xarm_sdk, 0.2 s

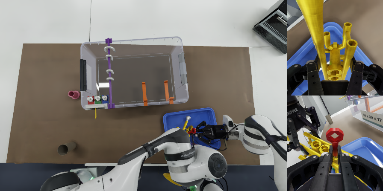R 353 -274 122, -8 98 -19, 90 -1 -44, 12. L 273 -203 124, -10 7 -99, 57 82 0, 57. Camera 460 4 891, 13 -1 -99, 1 -100 1
right.set_servo_cartesian([353.3, -274.1, 122.5, -113.2, -61.5, 25.2])
right.set_gripper_position(116)
left.set_servo_cartesian([273.3, -202.6, 123.9, 180.0, -6.7, 145.5])
left.set_gripper_position(545)

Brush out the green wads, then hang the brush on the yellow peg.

right.set_servo_cartesian([354.8, -275.8, 124.6, -113.4, -61.5, 25.1])
right.set_gripper_position(1)
left.set_servo_cartesian([273.4, -202.6, 123.9, 180.1, -6.8, 145.5])
left.set_gripper_position(153)
